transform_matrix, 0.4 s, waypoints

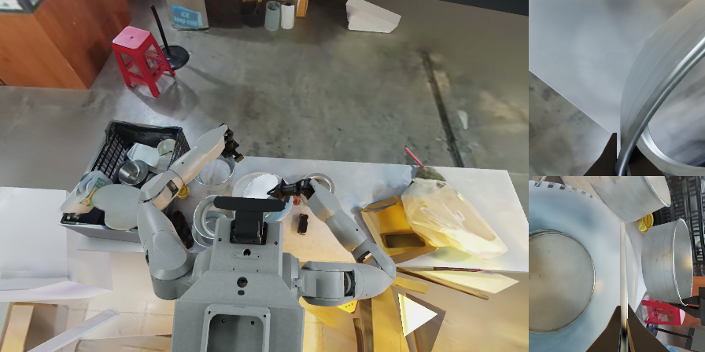R 456 -52 214, 5 85 -52, 34 48 81, 3. L 687 172 163, 1 -1 -100, -71 70 -1, 4. Camera -128 -48 1467, 47 2 -88, 5 -100 1
right matrix: -0.938 0.343 0.053 0.456 0.223 0.477 0.850 -0.052 0.266 0.809 -0.524 0.214; gripper: 0.003
left matrix: -0.702 -0.712 0.007 0.687 -0.712 0.702 -0.008 0.172 0.001 -0.011 -1.000 0.163; gripper: 0.004

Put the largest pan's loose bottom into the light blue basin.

right matrix: -0.939 0.344 0.011 0.460 0.195 0.505 0.841 -0.047 0.283 0.792 -0.541 0.169; gripper: 0.000
left matrix: -0.685 -0.729 0.003 0.677 -0.729 0.685 -0.002 0.182 -0.001 -0.004 -1.000 0.103; gripper: 0.000
